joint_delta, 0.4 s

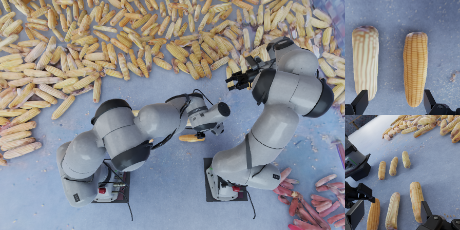R joints -16 33 -15 -106 48 79 -122, 474 -373 257, -21 89 -40, 86 -3 -50, 79. L joints -65 36 -1 -107 7 129 16, 247 -190 117, -2 24 -97, -100 -4 1, 78. Camera -9 -48 1165, 32 0 -95, -1 -100 0

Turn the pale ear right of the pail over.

R501496500495501502501499 L520528507581526444564501
